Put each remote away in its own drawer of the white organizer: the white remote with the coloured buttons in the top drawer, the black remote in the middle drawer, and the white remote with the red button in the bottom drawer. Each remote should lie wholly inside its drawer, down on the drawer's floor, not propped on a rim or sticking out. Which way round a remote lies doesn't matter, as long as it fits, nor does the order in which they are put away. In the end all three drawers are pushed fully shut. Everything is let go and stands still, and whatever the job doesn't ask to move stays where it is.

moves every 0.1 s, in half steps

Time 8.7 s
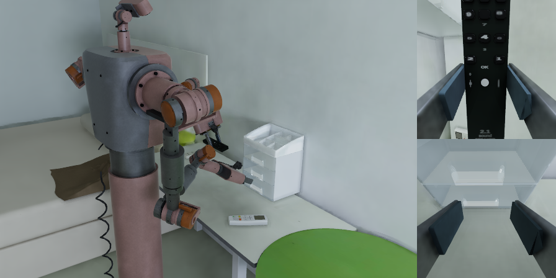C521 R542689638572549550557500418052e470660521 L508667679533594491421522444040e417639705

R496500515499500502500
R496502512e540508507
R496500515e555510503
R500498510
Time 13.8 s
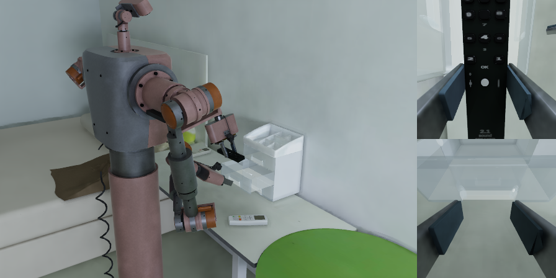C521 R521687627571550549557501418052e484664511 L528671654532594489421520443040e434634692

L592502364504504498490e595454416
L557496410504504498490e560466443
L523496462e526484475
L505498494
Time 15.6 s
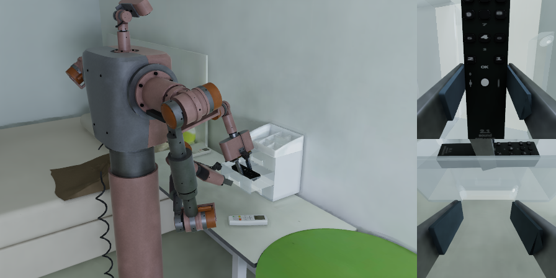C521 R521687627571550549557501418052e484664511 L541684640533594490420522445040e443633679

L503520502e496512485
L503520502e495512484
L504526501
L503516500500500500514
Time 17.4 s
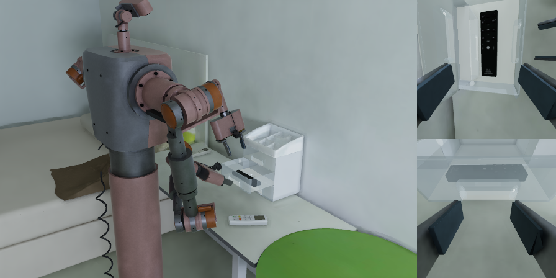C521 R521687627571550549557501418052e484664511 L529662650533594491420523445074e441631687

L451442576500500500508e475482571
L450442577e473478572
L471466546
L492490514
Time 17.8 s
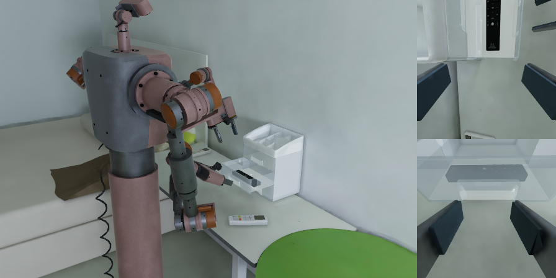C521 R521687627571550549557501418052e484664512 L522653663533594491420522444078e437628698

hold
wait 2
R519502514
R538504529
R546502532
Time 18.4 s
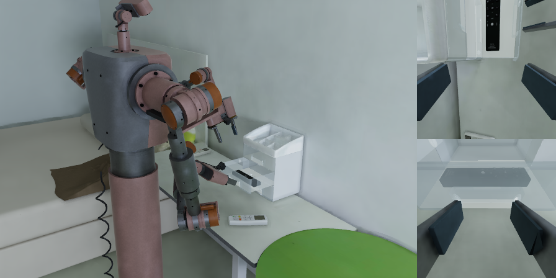C521 R526687630571550549556500417052e487664514 L522653663532594491420522444078e437628698

R543498529
R549498534
R558498539e552492534
R546498532e548492529
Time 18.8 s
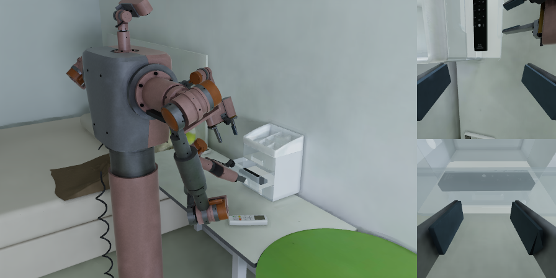C521 R536687638571550549556501417052e494663521 L522653663532594491420522444078e437628698

R546496532
R554498538
R544498531
R543498529
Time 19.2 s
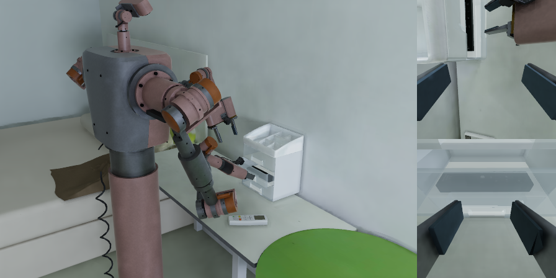C521 R546687644571550549556500417052e501661526 L522653663532594491420522444078e437628698

R551498535e550484530
R540498527e549484524
R527496518
R511498508
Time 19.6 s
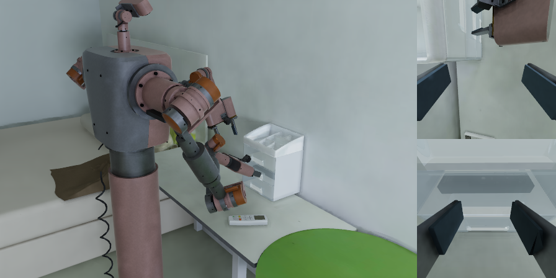C521 R552687649571550549556501417052e508659531 L522653663532594491420522444078e437628698

R503500502
R484522488
R468542479
R465548476
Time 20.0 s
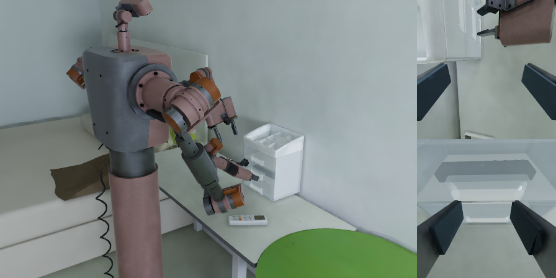C521 R549692646571550549556501417052e506660529 L522653663532594491420522444078e437628698

R478546486
R492542494
R497534498
R497528498
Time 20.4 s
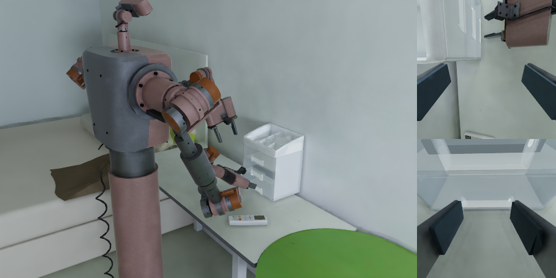C521 R547700645571550549556501417052e504660527 L522653663532594491420522444078e437628698

R497522500
R498518499
R498516499
R497514500
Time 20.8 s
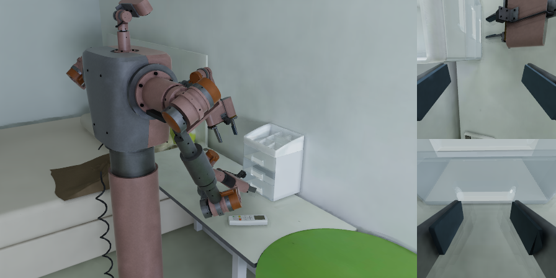C521 R547704645571550549556501417052e504661527 L522653663532594491420522444078e437628698

R497514500
R497514500
R498510499
R498504499
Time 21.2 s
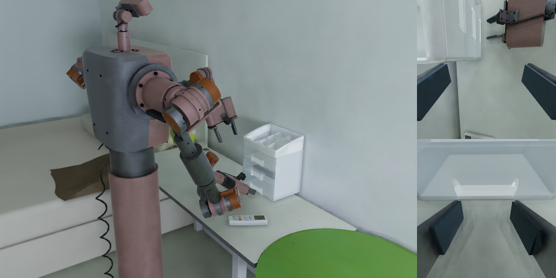C521 R547706644571550549556501417052e504660527 L522653663532594491420522444078e437628698

hold
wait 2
R518508513
R535516526
R536510525
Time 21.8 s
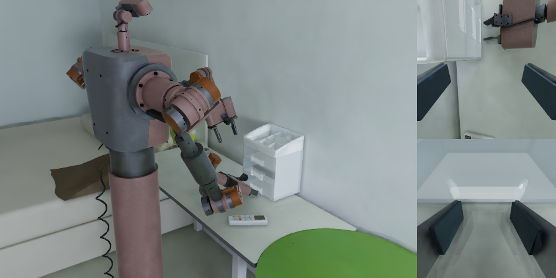C521 R551708647571550549557500418052e505659529 L522653663532594491420522444078e437628698

R530502520
R516500509500500500522
R505498504500500500522
R499498502500500500506
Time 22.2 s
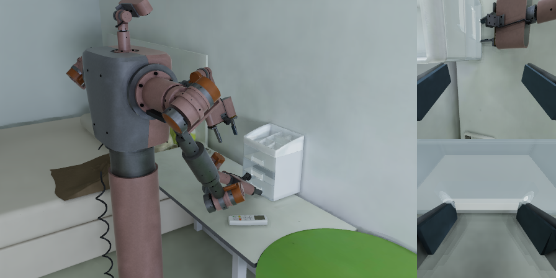C521 R553708649571550549556500417066e506659531 L522653663532594491420522444078e437628698

R500500500500500500506
R500500500500500500506
R488500493500500500506
R478500486500500500506
R459500472500500500506
R446500462500500500506
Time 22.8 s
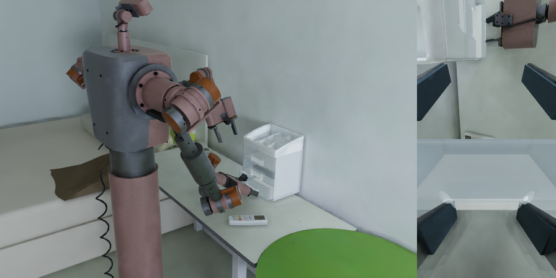C521 R548708645571551549556500417066e503660528 L522653663532594491420522444078e437628698

R459502472500500500506
R459502472500500500506
R448500463500500500506e457514461
R459500472500500500506e460512467
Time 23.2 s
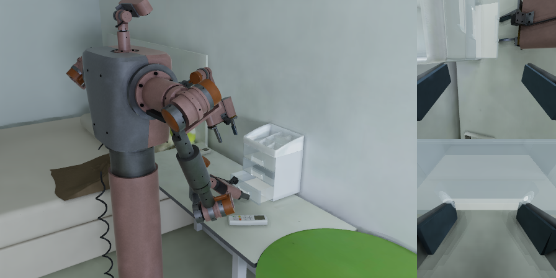C521 R538708639571550549556500417066e497663522 L522653663532594491420522444078e437628698

R457502471500500500506
R449502465500498500506
R465502474500500500506
R478502483500500500506
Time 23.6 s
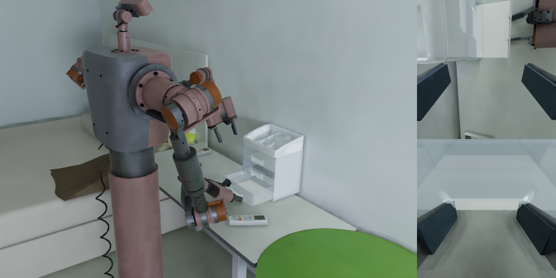C521 R531708634571550549556500417066e492664516 L522653663532594491420522444078e437628698

R476500485500500500506e472504481
R484500488500500500484e475502486
R494502495500500500484
R500500500500500500495
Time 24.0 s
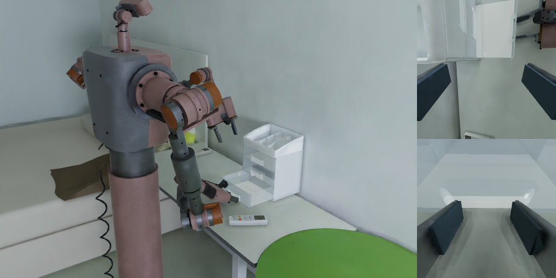C521 R528709632571550549557500418052e488664514 L522653663532594491420522444078e437628698

hold
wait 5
R472478481
R444456461
R459472475
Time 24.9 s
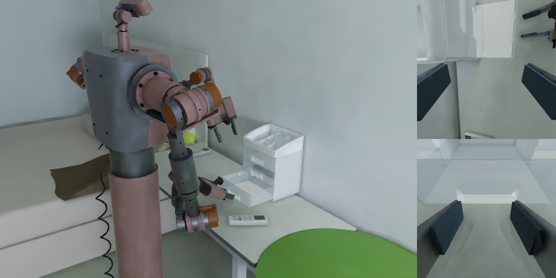C521 R521703628571550549557500418052e485665511 L522653663532594491420522444078e437628698

R486494492
hold
hold
L502506511497494500500e495504504
L502526544493476502500e479512512
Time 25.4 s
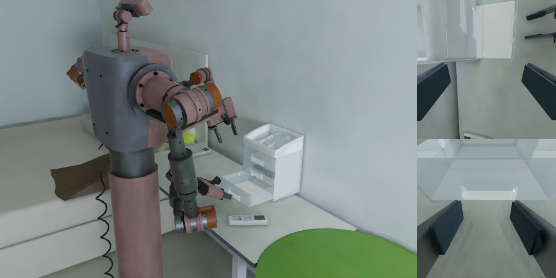C521 R520703627571550550557501418052e484665510 L522654664533594491422521441078e435629699

L499550589488454506500e460520523
L491576633484434508500e442528531
L474594668483420510500e424532538
L451608696483410510500e412532541
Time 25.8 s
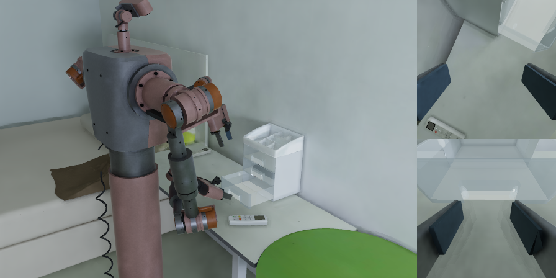C521 R520703627571550550557501418052e484665510 L519670693531595495462508408078e423634705

L430612715484404508500e403528540
L406610719488404509500e402524537
L387600712492410507500e405516534
L378584694496418505500e410512530
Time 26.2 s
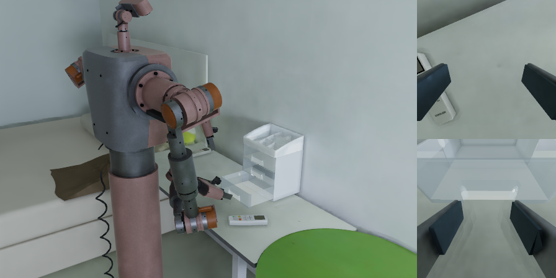C521 R520703627571550550557500418052e484665510 L500691736526596507530499405078e404638712

L385564664500430503500e425506524
L406546622502450501500e442502517
L439526572502472501500e466500509
L474510528500488500500e488500503
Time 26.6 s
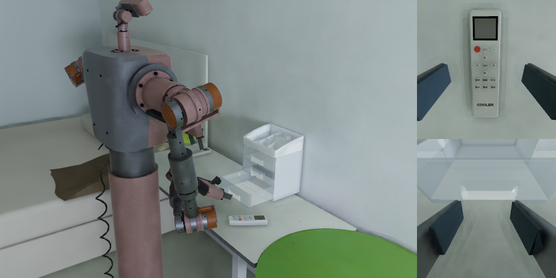C521 R520703627571550550557500418052e484665510 L483699759521596516559501419078e393639716

L494502505
hold
hold
hold
L502512501499502502492
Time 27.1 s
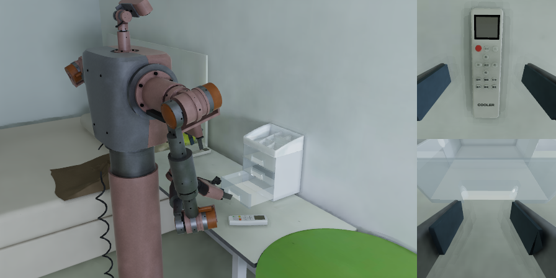C521 R520703627571550550557500418052e484665510 L483700759521597516559500419076e393639716

L502524501499502502492
L500528500
L500528500
L500522500
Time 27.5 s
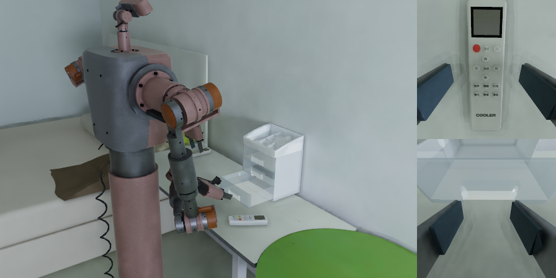C521 R520703627571550550557500418052e484665510 L484705759521597515559500419072e393640715

L500522500
L500524500
L498518499
L498510499
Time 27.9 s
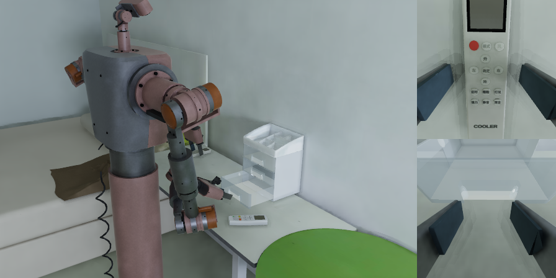C521 R520703627571550550557500418052e484665510 L484709759521597515559500419072e394641714

L500508500
L500506500500502500460
L500502500500502500460
L500500500500500500460
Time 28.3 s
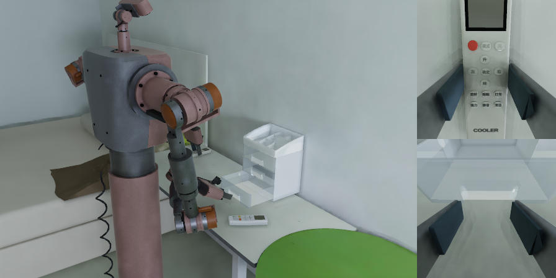C521 R520703627571550550557500418052e484665510 L484710759521597515559500419042e394641714

L500500500500500500460
L500500500500500500460
L500500500500500500460
L502468494501502498490
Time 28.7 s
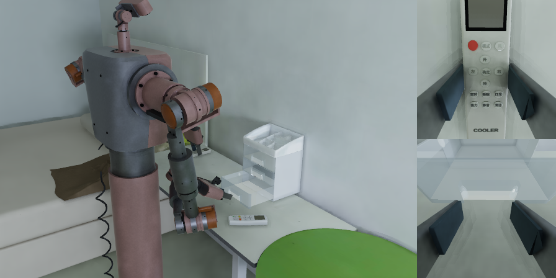C521 R520703627571550550557500418052e484665510 L484709758521597515558500419042e393641714

L503436490503504500490
L515428459503518500490
L525432429506532499490
L528436416507536498490
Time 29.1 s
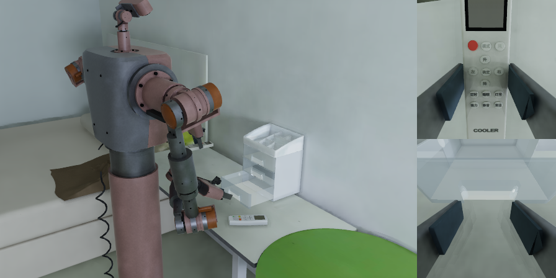C521 R520703627571550550557500418052e484665510 L487695748524596515545502411042e393640715

L530438413505536496490
L529440412506536499490
L527440413506536499490
L519462452504522498490
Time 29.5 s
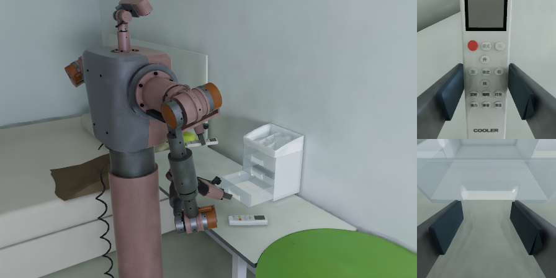C521 R520703627571550550557500418052e484665510 L492683731528595511521506402042e394639716

L508488486
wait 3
L503500490500502500490
L507500478500506500490
L509500474500508500490
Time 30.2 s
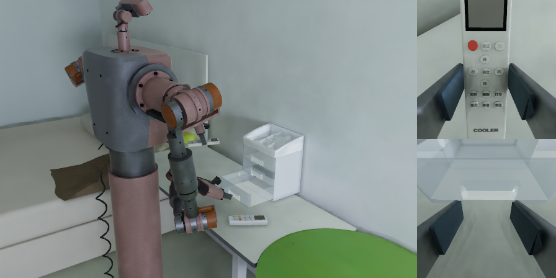C521 R520703627571550550557500418052e484665510 L493683728529595511517506402042e395639715

L509502472502510501490
L509500472503510500490
L510500470501510498490
L509500472501508498490
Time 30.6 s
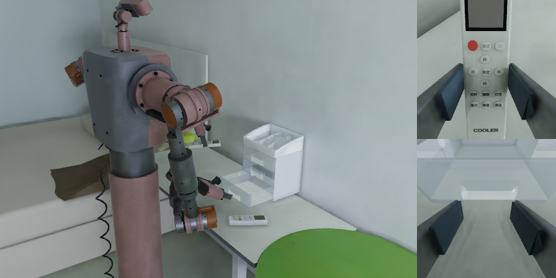C521 R520703627571550550557500418052e484665510 L495683722529595510511507401042e397640714

L508502476500506500490
L508502476502508501490
L508500473503510500490
L509500472501510498490
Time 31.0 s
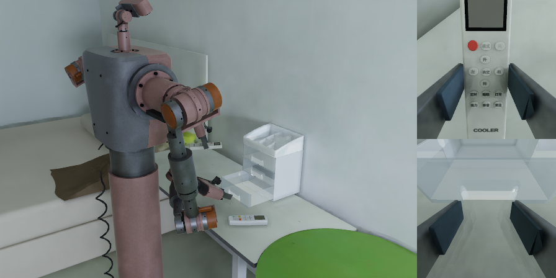C521 R520703627571550550557500418052e484665510 L497683717530595509505508400042e398640713

L510500473500508500490
L509502472502508501490
L510502470503510500490
L509500472501510498490
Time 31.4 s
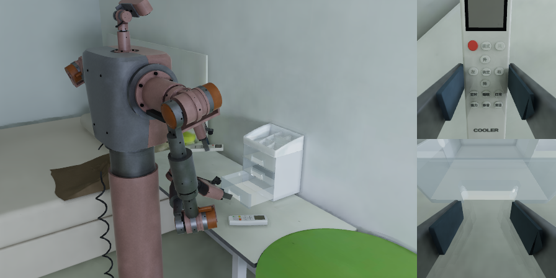C521 R520703627571550550557500418052e484665510 L498684711530595508498509400042e400641712

L508500476500508500490
L508500476500506500490
L509500472501508498490
L509502472503510500490
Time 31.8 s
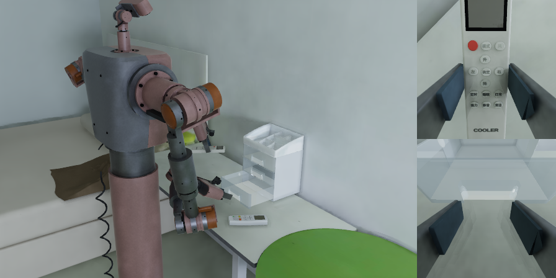C521 R520703627571550550557500418052e484665510 L500684706531595507492510401042e401641711

L509502472502508501490
L509500472500508500490
L509500472501510498490
L510500473501510498490
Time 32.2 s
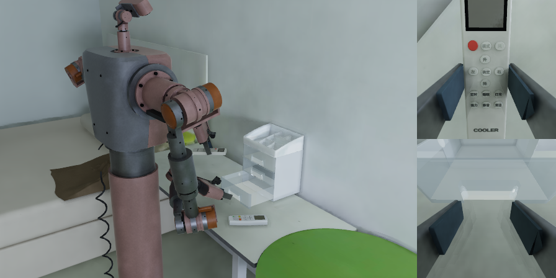C521 R520703627571550550557500418052e484665510 L501684700531595506486511402042e403642709

L508500476500508500490
L508500476502506501490
L509500474503508500490
L512500471501510498490
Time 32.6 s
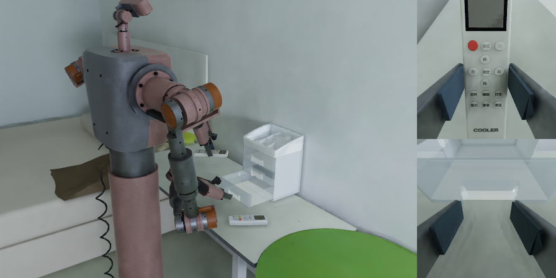C521 R520703627571550550557500418052e484665510 L503684695532595505480512403042e405642708

L510500473500508500490
L510502473500508500490
L510502473501510498490
L510500473503510500490
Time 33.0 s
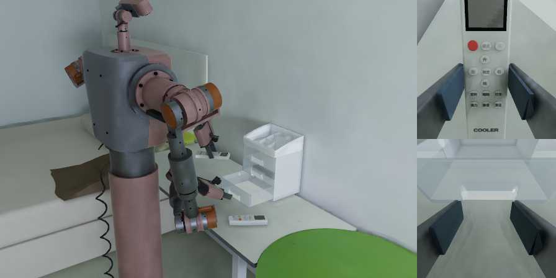C521 R520703627571550550557500418052e484665510 L505684689533594504473513404042e407643706

L508500476503508500490
L511500476501508498490e513510480
L512500474500508500490e514510475
L513502470500508500490
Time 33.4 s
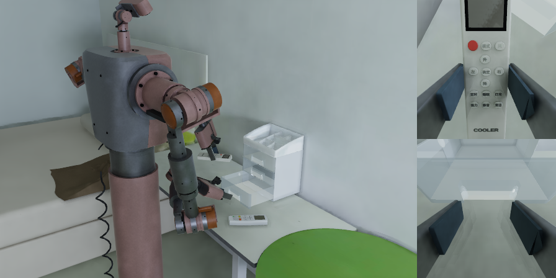C521 R520703627571550550557500418052e484665510 L508684684533594502468514406042e410644703

L515500474501508498490
L512500474500508500490
L512500474502510501490
L515500474503510500490e516510472
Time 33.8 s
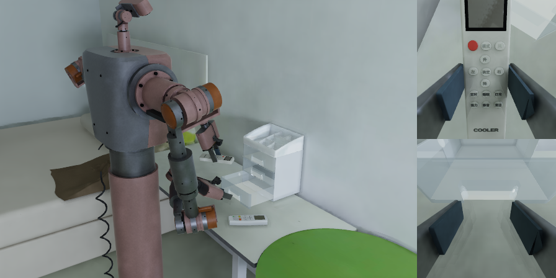C521 R520703627571550550557500418052e484665510 L510684679533594502461515409042e413644701

L512500477501508498490e511514468
L512502474500506500490
L514502475500508500490
L516500475501510498490
